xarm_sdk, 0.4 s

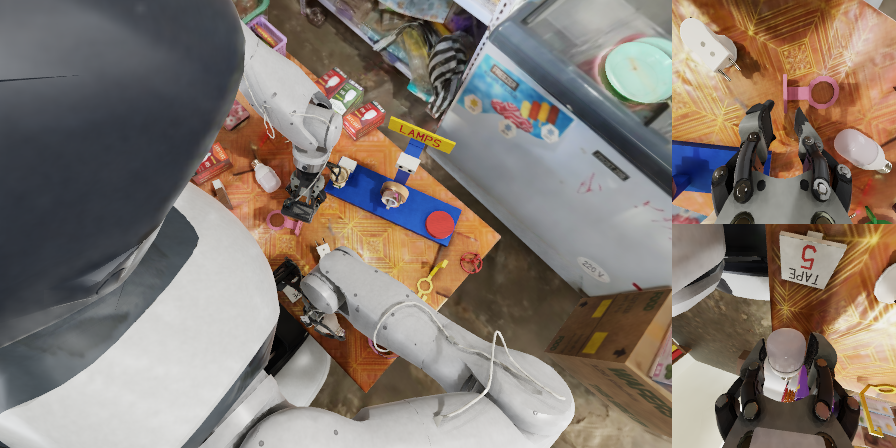R 126 -125 65, -26 -1 -97, 96 6 -26, 56. L 275 80 55, -45 -23 -86, -46 89 0, 25. Camera 128 -177 925, 20 19 -96, 71 -71 1
right.set_servo_cartesian([125.6, -125.1, 64.6, -164.9, -0.2, 93.7])
right.set_gripper_position(395)
left.set_servo_cartesian([274.6, 79.9, 54.8, -180.0, -30.2, -152.9])
left.set_gripper_position(176)

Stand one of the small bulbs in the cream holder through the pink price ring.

right.set_servo_cartesian([125.5, -124.8, 64.6, -165.0, -0.2, 93.7])
right.set_gripper_position(347)
left.set_servo_cartesian([268.9, 78.3, 43.1, -180.1, -30.1, -152.9])
left.set_gripper_position(184)
